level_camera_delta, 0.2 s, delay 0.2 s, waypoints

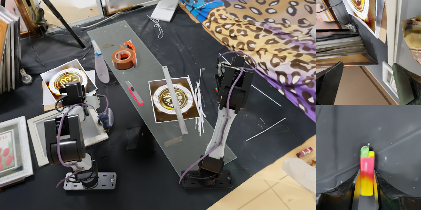R 322 1022 877, -15 84 53, 96 0 27, 21. L -407 918 734, -40 59 70, 10 78 -61, 87. Camera 1040, 0 79 61, 100 0 0

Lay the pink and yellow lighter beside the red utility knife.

R500456501500500500487 L500501500500500500501
